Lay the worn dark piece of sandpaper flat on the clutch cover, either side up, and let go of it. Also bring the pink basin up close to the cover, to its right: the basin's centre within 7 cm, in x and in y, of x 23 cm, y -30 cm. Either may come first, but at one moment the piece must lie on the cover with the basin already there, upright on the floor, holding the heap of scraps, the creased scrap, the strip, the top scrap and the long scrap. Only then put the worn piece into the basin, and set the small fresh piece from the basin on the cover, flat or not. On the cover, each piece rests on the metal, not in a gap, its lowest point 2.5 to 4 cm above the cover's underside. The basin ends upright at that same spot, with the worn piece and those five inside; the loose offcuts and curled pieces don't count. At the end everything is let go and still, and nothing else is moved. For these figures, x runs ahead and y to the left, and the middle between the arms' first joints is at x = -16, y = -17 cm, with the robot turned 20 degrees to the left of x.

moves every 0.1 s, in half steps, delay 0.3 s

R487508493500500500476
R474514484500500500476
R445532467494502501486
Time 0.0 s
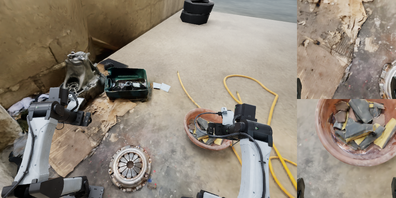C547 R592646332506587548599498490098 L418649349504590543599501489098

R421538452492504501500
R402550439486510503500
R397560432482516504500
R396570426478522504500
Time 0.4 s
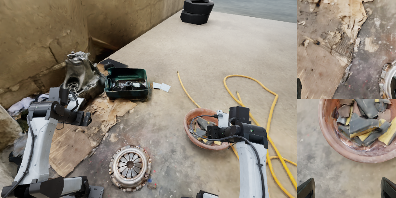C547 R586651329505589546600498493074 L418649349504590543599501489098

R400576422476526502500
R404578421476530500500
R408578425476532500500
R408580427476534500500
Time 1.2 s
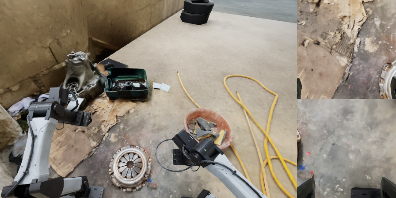C547 R549672308502597526600499495074 L418649349504590543599501489098

R399590438479526506500
R408586445479524508500
R415584450481520508500
R432576461482518506500
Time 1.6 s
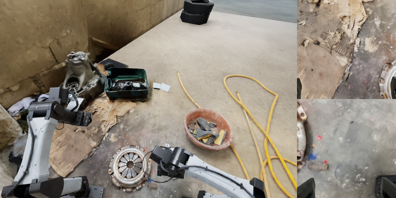C547 R531688296505599513599496487074 L418649349504590543599501489098

R444570465484514506500
R463560475488512503500
R478552480492508503500
R488536485494506501500
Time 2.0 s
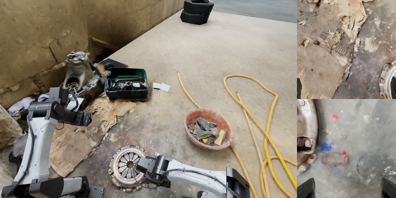C547 R518701289504600503598497481074 L418649349504590543599501489098

R497526488
R501514492
R507510491497502494500
R511508491497500492500
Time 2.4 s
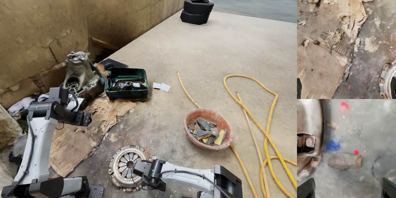C547 R513709287500600500597500477074 L418649349504590543599501489098

R515508488495500492500
R515508490495500492500
R515508490495500492500
R515506490497500492500
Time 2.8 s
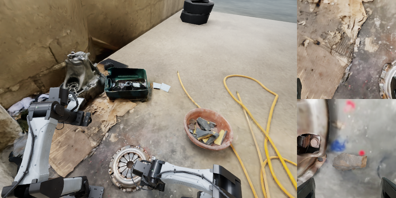C547 R512709288499600501597501477074 L418649349504590543599501489098

R513504493497500492500
R511502493497500494500
R508500497
R504498500
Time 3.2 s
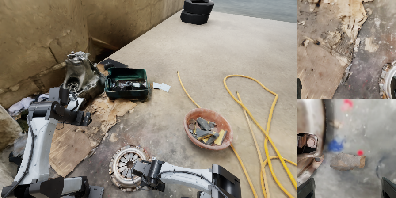C547 R513710287500600500597500477074 L418649349504590543599501489098

hold
hold
hold
hold
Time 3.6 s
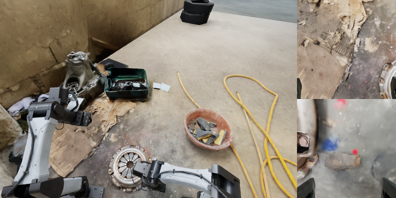C547 R514710286503600499597497477074 L418649349504590543599501489098

R494510501500504502495
R488520499500508502495
R486536499500510502492
R484546498502510502492
R484546500502506504492
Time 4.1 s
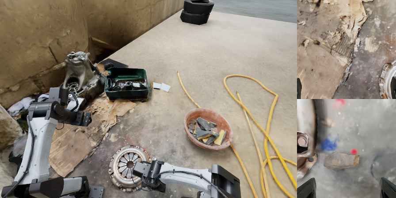C547 R514711286503600498597497476071 L418649349504590543599501489098

R482540502503504506493
R482528506503502506495
R484520506503500506500
R488512503
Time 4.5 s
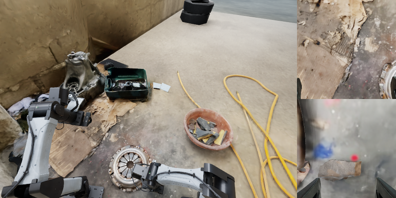C547 R514717285505600497596495472060 L418649349504590543599501489098

R492508503
R494506503502500504495
R494504503502500502495
R494504501502500502492
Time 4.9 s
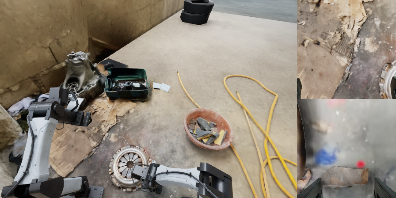C547 R513720286503600498596496472057 L418649349504590543599501489098

R496504500502500502492
R498504500500500500492
R498504500500500500492
R496502502500500502492
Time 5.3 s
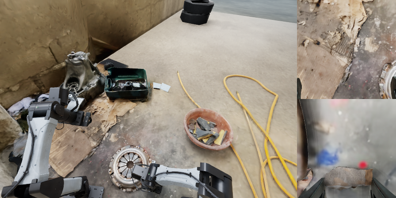C547 R512720286502600498596497471048 L418649349504590543599501489098

R496502502500500502492
R496502502500500502495
R496502502500500502506
R496502502
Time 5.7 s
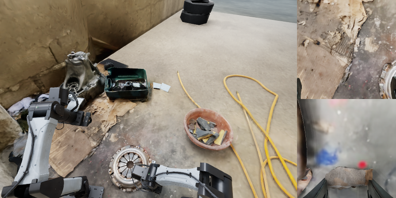C547 R512720286503600498596497471044 L418649349504590543599501489098

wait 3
R500488500
R498474500
R488442505504500500500
R477410510508500499500
R450384525512500497500
R435380535515500492500
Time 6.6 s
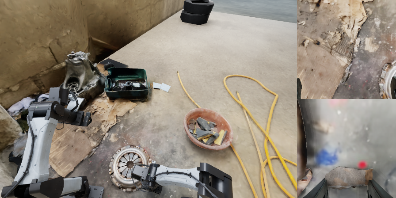C547 R512720286503600498596497471044 L418649349504590543599501489098

R426410546515502486500
R426446548514502482500
R440480544512502479500
R444494542512502481500
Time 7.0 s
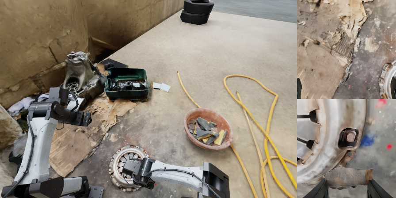C547 R501706289497600503596503472044 L418649349504590543599501489098

R455500535513500485500
R461504530513500489500
R478508522509500491500
R486508518507500491500
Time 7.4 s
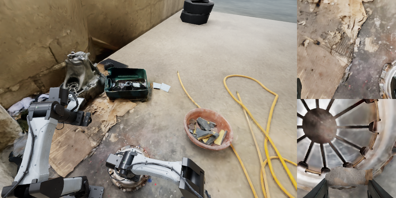C547 R483703298502600509596501471044 L418649349504590543599501489098

R497502510505502493500
R501494508506502495500
R505486506506502497500
R505484506506500497500
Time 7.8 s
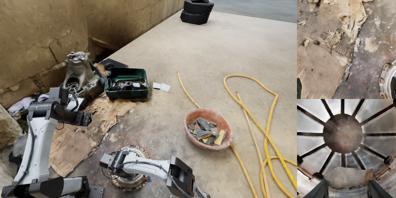C547 R477708301505599511596498472044 L418649349504590543599501489098

R505484506
R505484506
R505484506
R505484506
R504484504
R504486502
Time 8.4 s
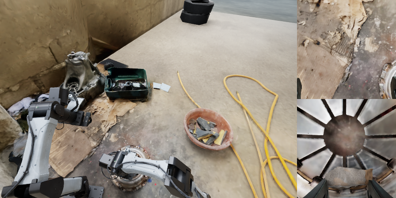C547 R477709301506599512596498471044 L418649349504590543599501489098

R506492499
R506494499
R504496500
hold
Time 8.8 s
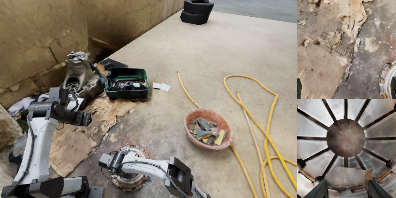C547 R477707302506599514596498471044 L418649349504590543599501489098

hold
hold
hold
hold
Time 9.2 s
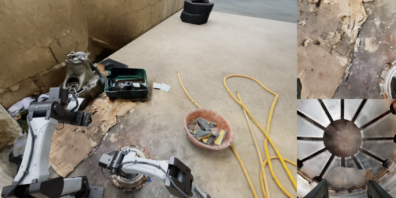C547 R478707302508599514596496472044 L418649349504590543599501489098

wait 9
R498506500
R498516500
R498526500
R502534498
R500530498
R498524500
R496516500
R500514500
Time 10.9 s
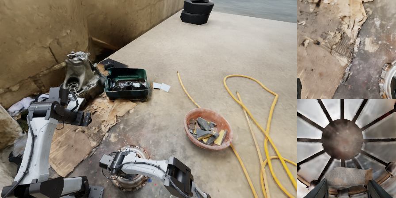C547 R478709302507599514596497472044 L418649349504590543599501489098

R502514498
R504514498
R504512498
R502510498
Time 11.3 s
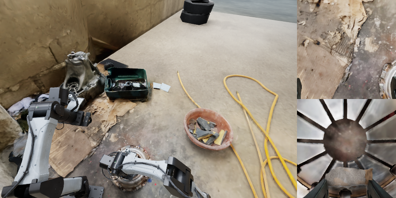C547 R477711302506599514596498472044 L418649349504590543599501489098

R502508498
R502508498
R502508498
R502508498
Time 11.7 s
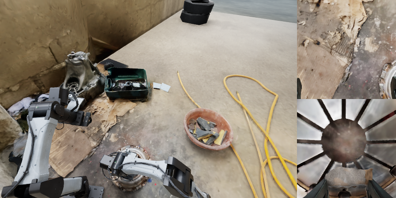C547 R478711302506599514596498471044 L418649349504590543599501489098

R502508500
R502508498
R502506498
R502508498
R502506500
R502506500
R502506498
R502506498
R502506500500500498522
R502506500500500498522
R502506500500500498515
R498496500
R496496500
R496496500
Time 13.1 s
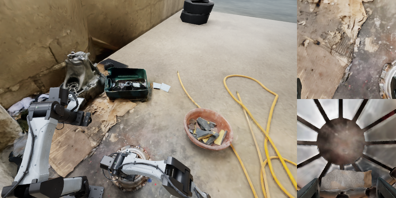C547 R478713302507599514596497471064 L418649349504590543599501489098

R500480502
R502464504
R530434519498492500500
R555404533496484498500
R592384553496476500500
R621372568494470503500
R642386572494464501500
R646406570494458499500
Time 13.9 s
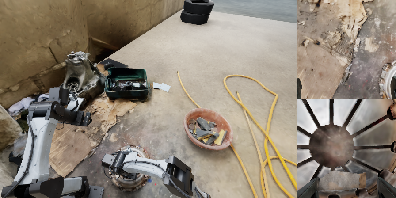C547 R482710304510599512596493475065 L418649349504590543599501489098

R647430566492454497500
R645440566492452497500
R643442568494452501500
R641444568494450501500
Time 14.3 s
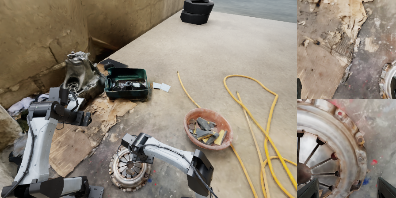C547 R504696317510599510598492485065 L418649349504590543599501489098

R643448566494448501500
R641452566494448501500
R639458565496448500500
R635458567498448502500
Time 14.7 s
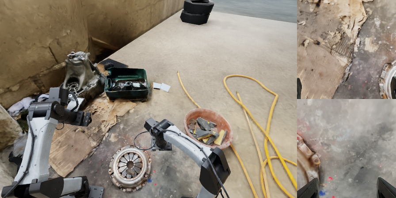C547 R526692328511599506599489498065 L418649349504590543599501489098

R621456566500448504500
R609460566500450504500
R590472557498456502500
R579480546498460500500
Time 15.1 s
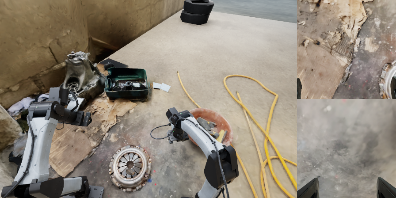C547 R553690341512599502598488516065 L418649349504590543599501489098

R562480536500468500500
R549478529502474502500
R532476523504482504500
R520478518506486503500
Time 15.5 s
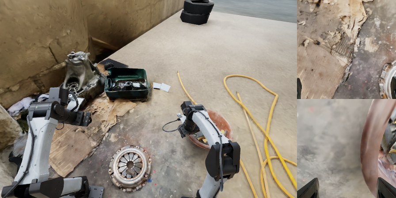C547 R569689350512599501594488532065 L418649349504590543599501489098

R509476511506490503500
R503474510506494503500
R501474510506496501500
R503474510506498501500
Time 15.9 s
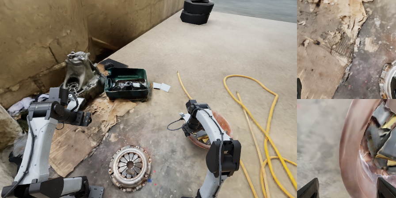C547 R575690352512599500592489538065 L418649349504590543599501489098

R503474508506498501500
R501474508506498503500
R501478506506498503500
R502484502
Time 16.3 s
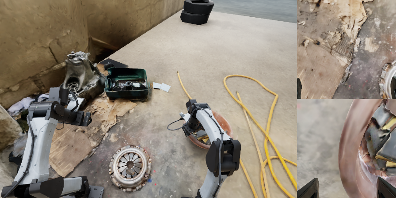C547 R575690353512599500591489540065 L418649349504590543599501489098

R500490498
R498490498
R498490500
R498490500
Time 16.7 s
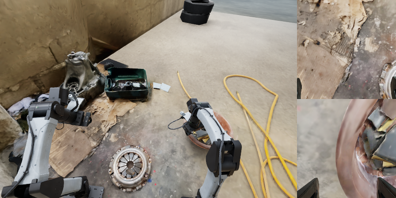C547 R575688354512599502591489540065 L418649349504590543599501489098

R500490500
R500492500
hold
hold
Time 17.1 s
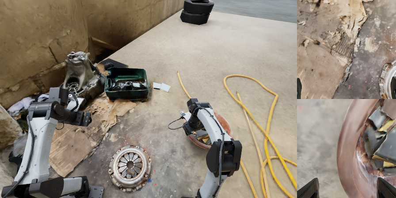C547 R575688354511599502591489541065 L418649349504590543599501489098

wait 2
R498522502
R496542502
R496564502
R496576502
R497564508
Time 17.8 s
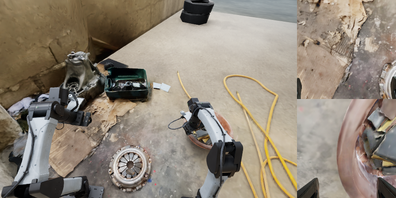C547 R575687354511599503591489541065 L418649349504590543599501489098

R495552513
R495532513506500499495
R495524509504500500495
R496518504502500500490
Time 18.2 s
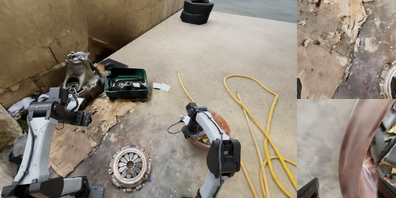C547 R575696352511599501591490541065 L418649349504590543599501489098

R498514502500500500490
R498514498498500498490
R496514498498500498490
R498514496498500498490
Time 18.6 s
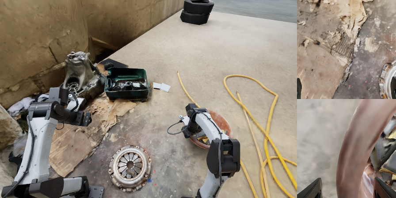C547 R575698354511599504591489541056 L418649349504590543599501489098

R500510498498500498490
R500506498498502500490
R500504500498502500490
R498504500498500500490
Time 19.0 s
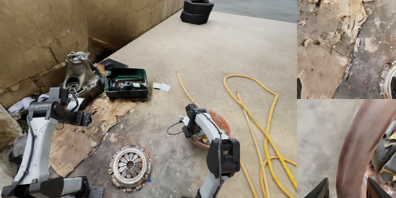C547 R575699354511599504591489541041 L418649349504590543599501489098

R500504500498500500490
R500504500498500500490
R498504498498500500490
R498504498498500500490
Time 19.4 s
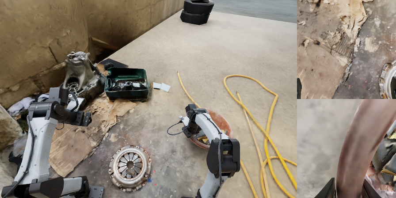C547 R575699354511599504591488540026 L418649349504590543599501489098

R498504496498500500495
R498504496496500500495
R493492493496500500495
R489482489496500500505
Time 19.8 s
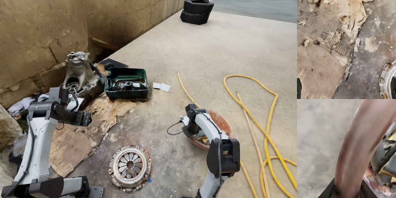C547 R575699354511599505591488540023 L418649349504590543599501489098

R467466475
R450454461
R430456447
R419458438
